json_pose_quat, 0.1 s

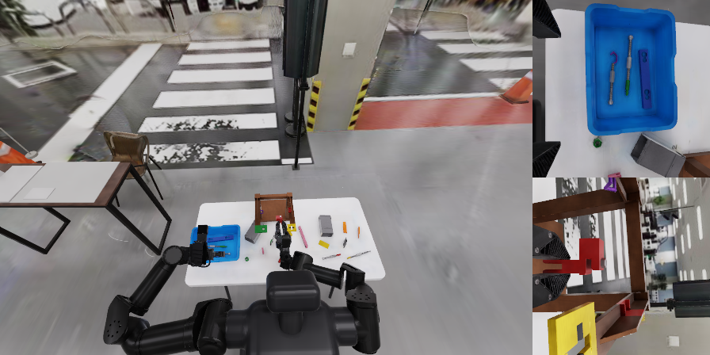R 557 -18 203, 99 4 -14, 3 -100 -8, 15. L 347 352 274, 35 0 -94, 0 -100 1, 104. Camera -84 47 1376, 65 1 -76, -2 -100 -3
{"right": {"position": [0.557, -0.018, 0.203], "rotation": [0.039, -0.753, 0.014, -0.656], "gripper": 0.015}, "left": {"position": [0.347, 0.352, 0.274], "rotation": [0.002, 0.984, 0.002, 0.176], "gripper": 0.104}}

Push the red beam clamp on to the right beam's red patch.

{"right": {"position": [0.574, -0.031, 0.212], "rotation": [0.026, -0.734, 0.007, -0.679], "gripper": 0.000}}
